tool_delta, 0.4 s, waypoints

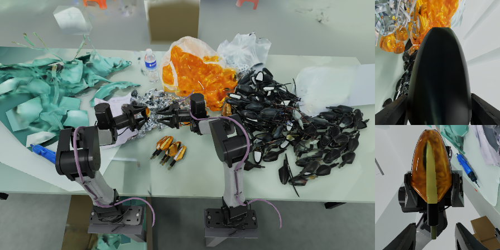R -111 715 544, -100 7 1, 7 93 -35, 35. L -175 725 569, 83 13 54, -7 -94 34, 53. Camera 901, 2 82 57, 100 -2 0

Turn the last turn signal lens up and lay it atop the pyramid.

R480498552504500498501 L500499500500500500460
